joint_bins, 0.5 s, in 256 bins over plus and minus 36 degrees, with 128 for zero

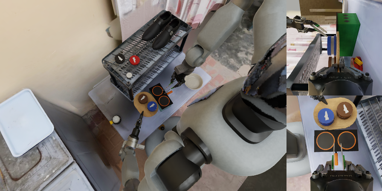R joints 47 59 -130 126 80 -20 8, 280 -148 194, 7 22 -97, 98 -17 3, 37. L joints 84 -55 3 -62 91 -20 -63, 276 112 80, 54 -84 0, 0 0 -100, 6. Camera 88 256 1091, 27 -21 -94, -62 -79 0

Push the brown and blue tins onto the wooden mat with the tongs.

176 48 62 133 55 142 85 87 128 128 128 128 128 128 128 0
